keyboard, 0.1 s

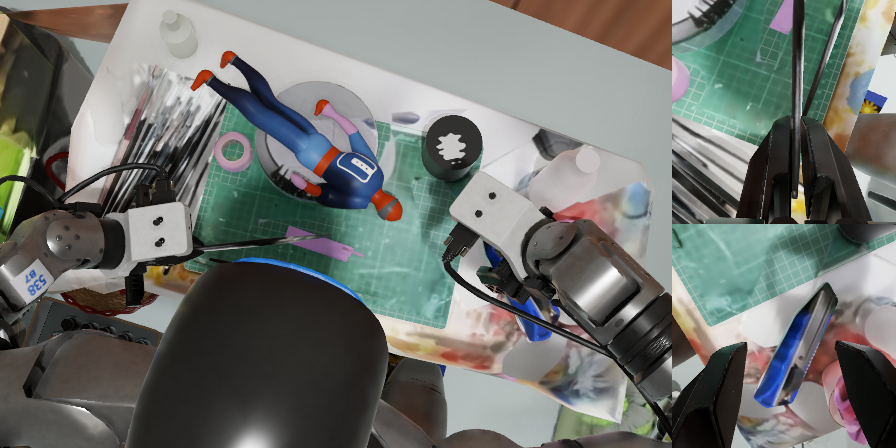R 164 825 110, -20 97 16, 61 0 79, 49. L -151 881 123, 65 76 7, 11 -1 -99, 4. Camera 942, 0 99 17, 100 0 0

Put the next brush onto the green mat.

L> d5 f3 w1 e2 x4
